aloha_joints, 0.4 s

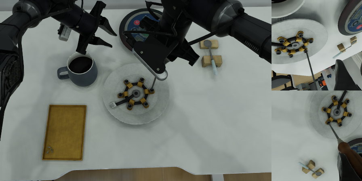R joints 33 117 -95 -1 66 -103, 357 -59 267, 7 5 -100, 67 73 8, 21. L joints -10 142 -113 -42 63 -49, 477 72 169, 0 -63 -78, 84 -42 34, 29. Camera 8 34 863, 41 -4 -91, -5 -100 2
[-0.178, 2.473, -1.976, -0.741, 1.098, -0.859, 0.29, 0.580, 2.043, -1.656, -0.018, 1.152, -1.792, 0.21]

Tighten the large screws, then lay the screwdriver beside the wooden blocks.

[-0.178, 2.473, -1.976, -0.741, 1.098, -0.859, 0.30, 0.581, 2.029, -1.654, -0.018, 1.158, -1.803, 0.10]
